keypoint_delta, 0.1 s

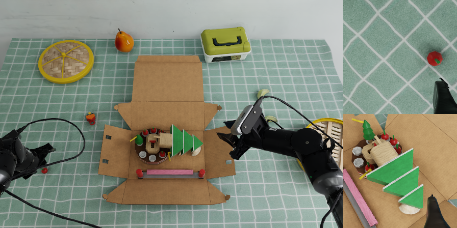R 149 655 301, -64 62 45, 58 1 81, 35. L -400 765 233, -15 98 15, 71 0 70, 18. Camera 851, 0 88 47, 100 0 0

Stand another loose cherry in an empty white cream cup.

R500500500503500504498499496 L498506500503500502497500495
